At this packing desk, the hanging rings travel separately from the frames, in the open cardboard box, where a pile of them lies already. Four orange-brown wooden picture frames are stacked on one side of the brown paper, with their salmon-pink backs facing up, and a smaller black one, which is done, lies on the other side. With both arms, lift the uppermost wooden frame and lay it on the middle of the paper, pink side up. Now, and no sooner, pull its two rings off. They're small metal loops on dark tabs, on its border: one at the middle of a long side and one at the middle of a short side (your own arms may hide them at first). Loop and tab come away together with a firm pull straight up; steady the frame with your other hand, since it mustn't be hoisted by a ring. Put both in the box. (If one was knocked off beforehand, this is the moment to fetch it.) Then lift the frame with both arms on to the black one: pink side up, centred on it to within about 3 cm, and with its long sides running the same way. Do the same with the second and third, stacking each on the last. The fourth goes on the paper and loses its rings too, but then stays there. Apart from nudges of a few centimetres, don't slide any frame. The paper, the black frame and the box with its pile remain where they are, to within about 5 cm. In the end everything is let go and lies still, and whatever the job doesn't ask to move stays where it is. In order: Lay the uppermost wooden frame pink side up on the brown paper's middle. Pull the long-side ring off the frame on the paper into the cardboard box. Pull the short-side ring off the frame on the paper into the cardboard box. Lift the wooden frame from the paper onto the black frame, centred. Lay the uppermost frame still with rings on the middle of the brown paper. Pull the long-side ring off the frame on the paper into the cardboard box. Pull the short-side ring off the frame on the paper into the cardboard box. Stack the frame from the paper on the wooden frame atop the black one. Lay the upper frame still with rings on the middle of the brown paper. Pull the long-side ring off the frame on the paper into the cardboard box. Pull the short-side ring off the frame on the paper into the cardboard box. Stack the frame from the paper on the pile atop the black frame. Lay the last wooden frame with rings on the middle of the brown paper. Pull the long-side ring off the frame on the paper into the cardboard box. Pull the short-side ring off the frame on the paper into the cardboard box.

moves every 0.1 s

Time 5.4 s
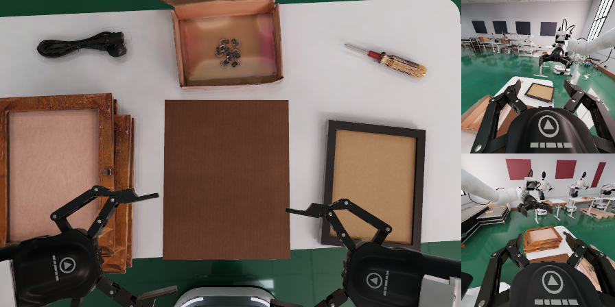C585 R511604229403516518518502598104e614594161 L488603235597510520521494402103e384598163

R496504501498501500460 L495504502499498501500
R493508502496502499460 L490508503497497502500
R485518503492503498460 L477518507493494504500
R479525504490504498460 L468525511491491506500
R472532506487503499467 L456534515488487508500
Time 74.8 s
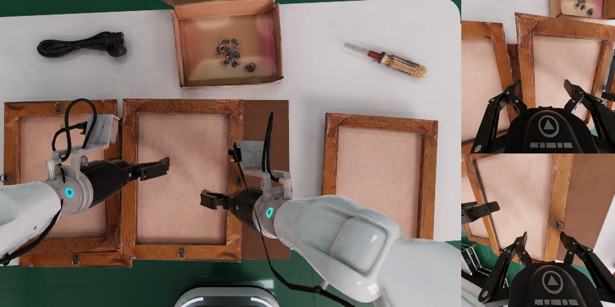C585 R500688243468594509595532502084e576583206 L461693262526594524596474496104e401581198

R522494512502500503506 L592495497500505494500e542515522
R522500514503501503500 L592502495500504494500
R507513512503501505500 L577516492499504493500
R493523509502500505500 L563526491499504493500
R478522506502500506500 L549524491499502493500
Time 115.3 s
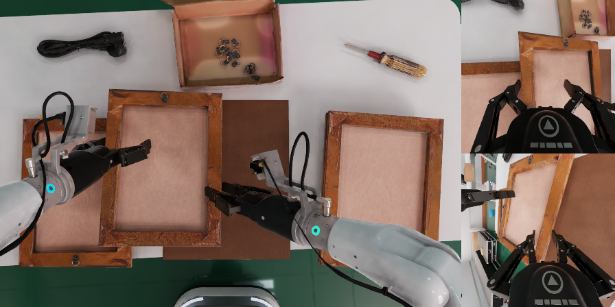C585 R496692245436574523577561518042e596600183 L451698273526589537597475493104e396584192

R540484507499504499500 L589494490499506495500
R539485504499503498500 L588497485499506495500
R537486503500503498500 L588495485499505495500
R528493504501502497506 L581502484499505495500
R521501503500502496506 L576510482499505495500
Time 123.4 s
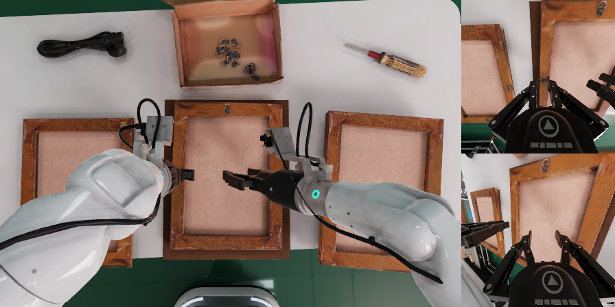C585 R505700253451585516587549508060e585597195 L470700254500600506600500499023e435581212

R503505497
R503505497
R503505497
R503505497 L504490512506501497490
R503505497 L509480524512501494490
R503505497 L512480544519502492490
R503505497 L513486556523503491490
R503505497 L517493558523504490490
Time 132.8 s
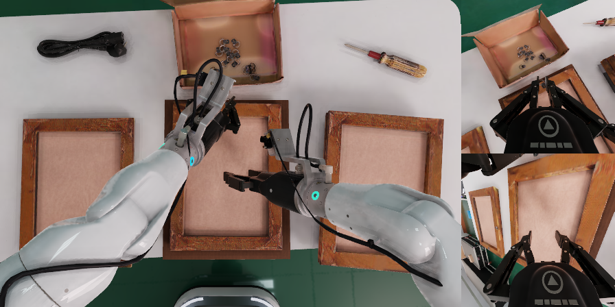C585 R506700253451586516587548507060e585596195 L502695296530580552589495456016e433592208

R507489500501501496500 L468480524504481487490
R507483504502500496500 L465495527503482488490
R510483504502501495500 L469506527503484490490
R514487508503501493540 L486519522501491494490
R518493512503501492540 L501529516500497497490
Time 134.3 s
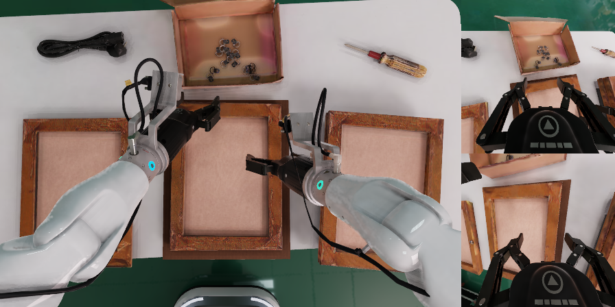C585 R523699263475594525597525504100e584590200 L488689295529577556596477483076e418593202

R499506498 L479509437481499502518e481489497
R499504498 L484510435481499501509
R499502499 L484510435481500501500
R499502499 L483510436481500502500
R499502499 L484511441482500502500
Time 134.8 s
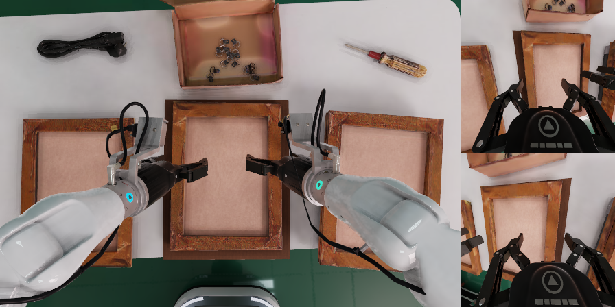C585 R523700263475594525597525504100e583590200 L479696258526594523596475493094e411588202

R499501499 L487512444483500501500
R499501498 L490517464489500501500
R499501498 L494522482495500501500
R499501499 L499516491e503513495
R500502499 L502508494e502509497
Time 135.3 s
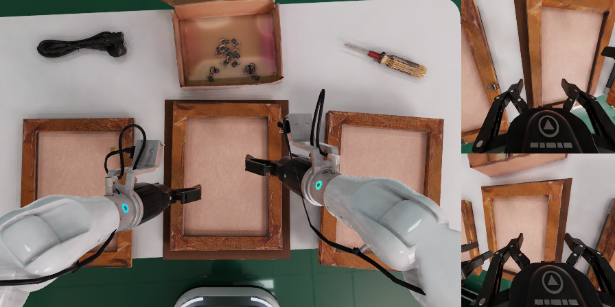C585 R523700263475594525597525505100e583590200 L475702246525596511597475496094e411589201

R500502499 L502502497
R500502499 L501501498
R500501499 L501501498
R499501498 L501501498
R499501498 L501501498
R499501498 L501501498
R500502499 L501501498
R500502499
R500502499
R499501498
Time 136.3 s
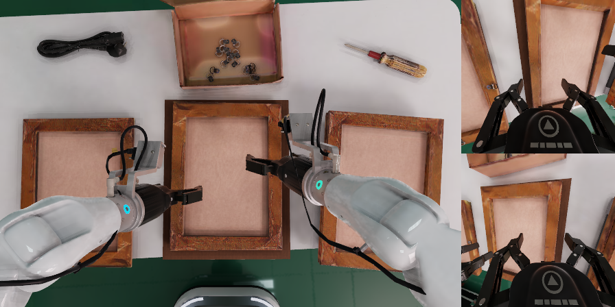C585 R523701263475594525597525504100e583591200 L476703245525596511597475496094e411590201

R499501498
R499501498
R499502499
R499502499
R500501499
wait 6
R498509497 L501507499
R497516496 L502514497500499500500
R494518496 L505516497
R491515498 L508515498
R488511500 L510511500
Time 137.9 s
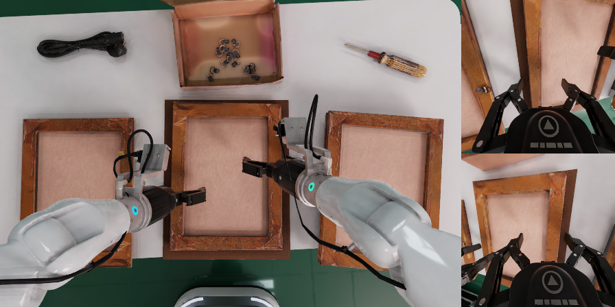C585 R522706262475594524597525504100e581594199 L477708244525596511597475496094e413593200

R488509500 L511509500
R487505499 L511504502500500499500
R486501498500499501500 L512499502500500498500
R483498497500499503500 L513495503500500497500
R479496496499499504500 L516493504501500497500
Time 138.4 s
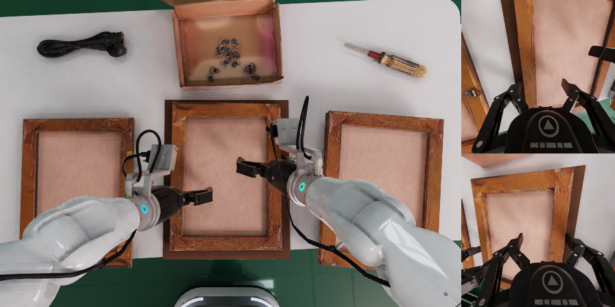C585 R519709262475594524597525504101e578595199 L480710244526596510597474497095e416594201

R474493496499498505500 L521490505501500495500
R469491495499498506500 L527487507502501494500
R467483496500499506500 L529479509502500493500
R466476498500499506500 L531471510502500493500
R468478500501497506500 L532473512503501493500
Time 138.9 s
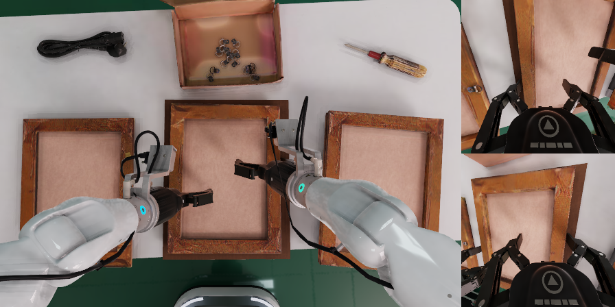C585 R518706261475594523597525504103e578594200 L481708243526596509597474498099e415594201

R469483501501498506507 L532479513503501493506
R468488497500498507500 L530484510503501493500
R467489497500498507500 L530485510503501494500
R468489498500498506500 L530485510503501494500
R468489498500499506500 L530485510503501494500
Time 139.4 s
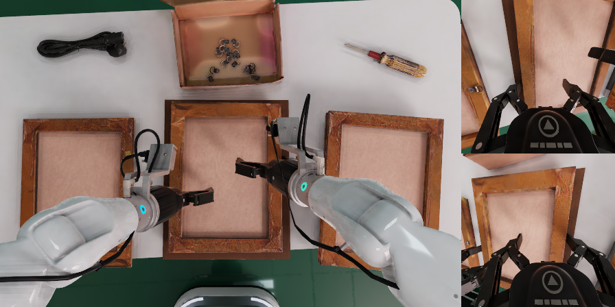C585 R518705262474594523597525504103e579594200 L481707244526596510597474498099e415593201

R468490498500499506500 L530485510503501493500
R467490497501498506500 L530485509503501493500
R467490498501498506500 L530485509503501493500
R468490497500497506500 L530485509503501494500
R468491497500498506500 L530485510503501494500
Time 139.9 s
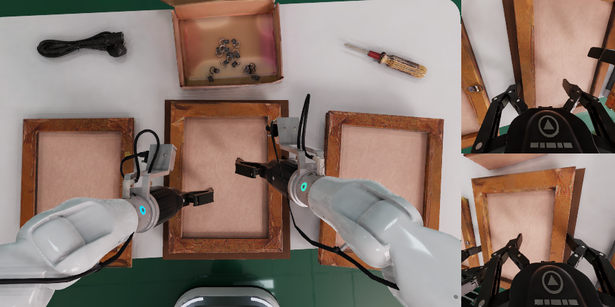C585 R518705262474594524597525504103e579594200 L481707244526596510597474498099e415593201

R468490498500499506500 L530486510503502494500
R467489498501498506500 L530486509502502493500
R467490498501497506500 L530485509502501493500
R468490498500497506500 L530485510503500493500
R469491497500498506500 L531484511503501494500
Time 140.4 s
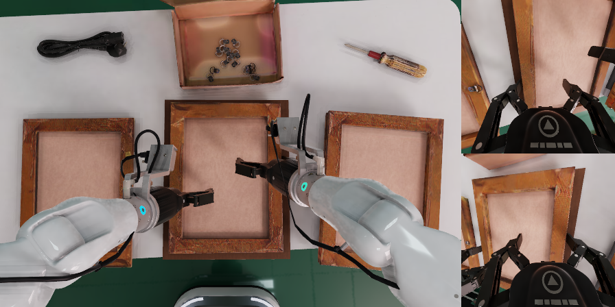C585 R518705262474594523597526504103e579593200 L481707243526596510597474497099e415593201

R468490498500499506500 L530485511503501494500
R467489498501498506500 L529485511503501494500
R467473498501498506500 L533468512503501493500
R466457498500497507500 L536451513503502492500
R478443501501497507500 L544436515504502491490
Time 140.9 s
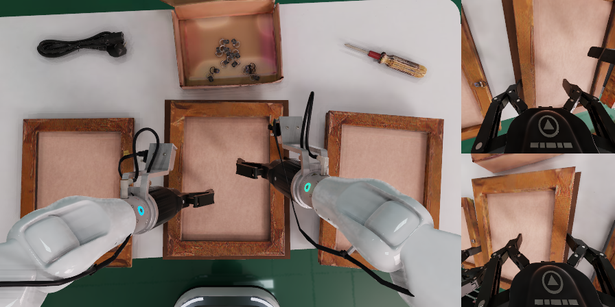C585 R519698261474594523597526504104e582590200 L482700244526596509597474498099e415590203

R486436502501498507500 L548430515504502491490
R505450498501499506500 L564441512504504490490
R519464498501500506500 L577454510504504490488
R530481493500500505500 L586467503503505489481
R532488493500501505500 L587473501503505488482
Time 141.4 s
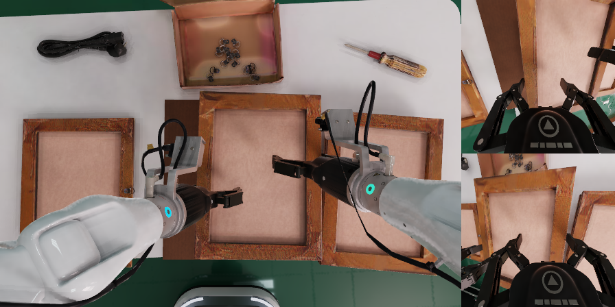C585 R538684261474594524597526504104e596581195 L499685244530595509595470495087e423583209

R532492492500501506500 L585476500503504487477
R533493491500501506500 L585476501504504485482
R534494490499502506500 L585476499504505483476
R533495490499502506500 L583476498503504482482
R533495490500502505500 L582475498502504481478
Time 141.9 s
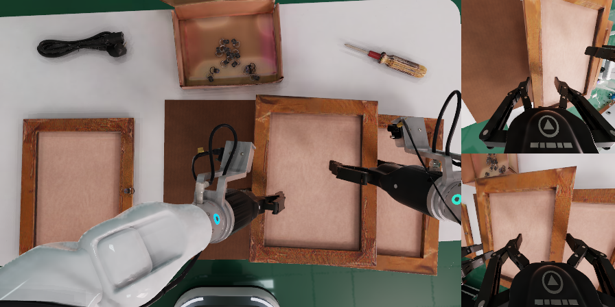C585 R567684258474593525597526501104e609578184 L524683242543590509590458489062e432588209

R533495490500502505500 L582474497502504480484
R533495490499501506500 L582474495502504479480
R533496490499501506500 L582474494501504478485
R528496491499501505500 L576476494500503478484
R523496493500500505500 L571477494500501479488
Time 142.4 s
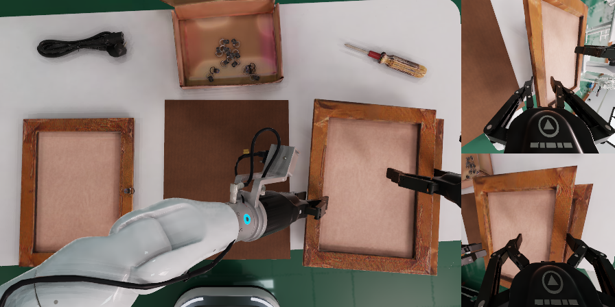C585 R594684254476593526597526499104e614576177 L547682240562578506578440483044e437597206

R507503496500499506500 L556485496500500482489e509514492
R493508500500500506500 L543491499500501484492
R477509501500499506500 L528493502500499489493
R469505504500497506500 L521490504499498492494
R468501504500497506500e493508507 L520485504500499493494
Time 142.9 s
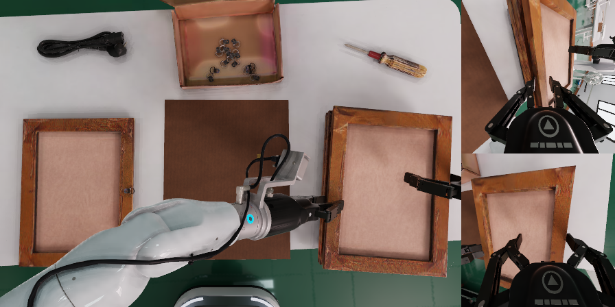C585 R605689252476593527597526497104e613578178 L557687238573568504568429482037e438602203

R467499505500497506500 L519484505500499493494
R481500501500498504500 L515487503501499495505
R493501498499499501500 L508492502500499497500
R501500497499500500500 L500495502501500499500
R509500497500500499500 L492500503500500500500
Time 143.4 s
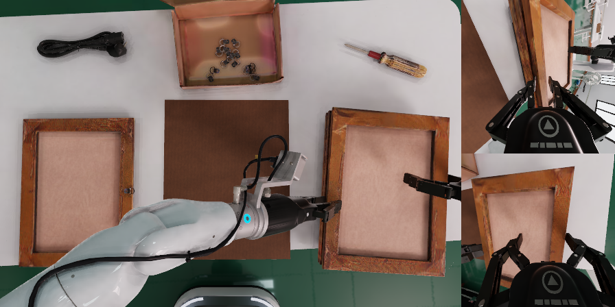C585 R606691251476594526597525497102e612579179 L557688237574567504567428482034e437602202

R509489501 L491490504
R509480502 L491481505
R506477503500500500514 L494478506
R505479502 L494481506
R503487503 L496490504e493488506
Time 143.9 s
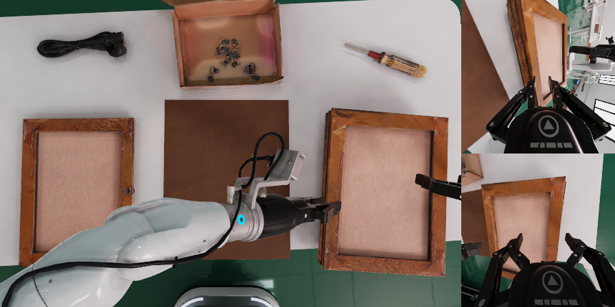C585 R608683251476594525597526497102e613575179 L554680237574567504567427483032e433599204

R502494503 L497496504e496492504
R502498501 L498498505
R502499501 L500497505
R501499501 L500497504
L500497504
